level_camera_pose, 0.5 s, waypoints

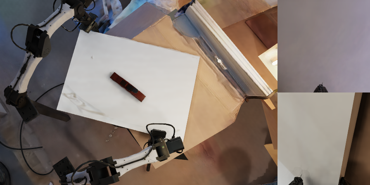R 73 1375 46, -10 89 44, -21 41 -89, 30. L -221 1421 583, 46 84 -28, 60 -6 80, 0. Camera 1406, 0 98 18, 100 0 0
R518844261490589544479541411030 L445855396546584472560494580000

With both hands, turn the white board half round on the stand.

R521845270493587550487549414033 L440853385539582458563510577000
